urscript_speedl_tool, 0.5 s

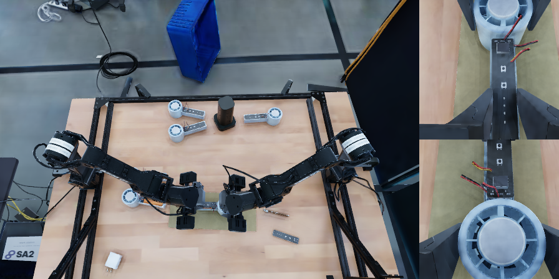R 50 993 201, -56 83 2, 4 0 100, 59. L -40 975 205, 57 82 -1, -3 1 -100, 19. Camera 1035, 0 91 42, 100 0 0

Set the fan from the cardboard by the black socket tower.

speedl(in_tool([0.001, 0.000, 0.000, 0.00, 0.00, 0.00]), a=5) # right
rq_move(119) # right
speedl(in_tool([-0.009, 0.000, 0.014, 0.00, 0.00, 0.00]), a=5) # left
rq_move(242) # left
